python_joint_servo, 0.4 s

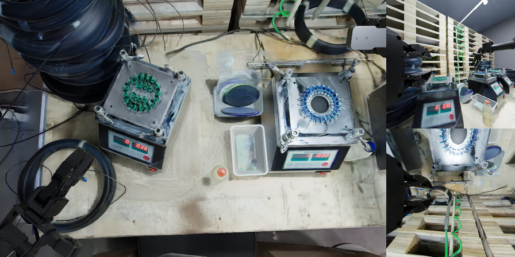R joints -55 -65 51 -88 16 17 62, 600 -443 351, 50 0 -87, 87 0 50, 31. L joints 77 55 33 -126 -52 -17 38, 292 272 370, 80 -60 2, 2 -1 -100, 40. Camera 197 16 1097, 21 0 -98, -2 -100 0
right.servo_j([-0.963, -1.127, 0.883, -1.537, 0.279, 0.299, 1.080])
right.gripper.move(0.031)
left.servo_j([1.338, 0.952, 0.573, -2.191, -0.912, -0.301, 0.667])
left.gripper.move(0.040)

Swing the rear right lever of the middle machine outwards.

right.servo_j([-0.966, -1.126, 0.852, -1.541, 0.291, 0.285, 1.115])
right.gripper.move(0.040)
left.gripper.move(0.039)
